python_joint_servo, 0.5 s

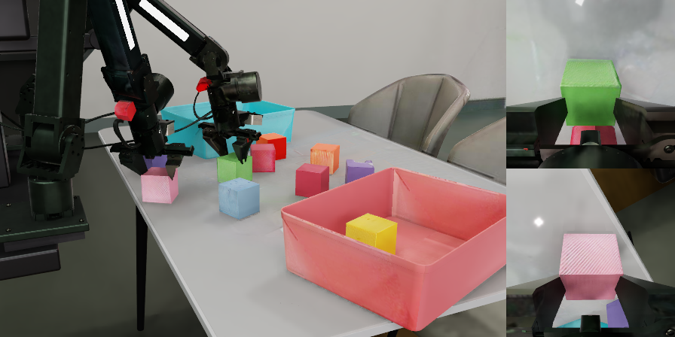R joints 48 103 38 1 -2 -8, 225 -1 51, 25 37 -90, -82 57 0, 53. L joints -31 135 97 -44 -15 -57, 415 42 52, 22 12 -97, -44 90 1, 50. Camera -32 -1060 415, 39 87 -31, 91 -41 0
right.servo_j([0.832, 1.793, 0.657, 0.021, -0.035, -0.146])
right.gripper.move(0.053)
left.servo_j([-0.535, 2.355, 1.687, -0.772, -0.254, -0.991])
left.gripper.move(0.050)

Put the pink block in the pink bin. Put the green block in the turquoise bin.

right.servo_j([0.720, 1.633, 0.684, -0.177, -0.082, -0.242])
right.gripper.move(0.012)
left.servo_j([-0.534, 2.287, 1.687, -0.843, -0.245, -0.984])
left.gripper.move(0.006)
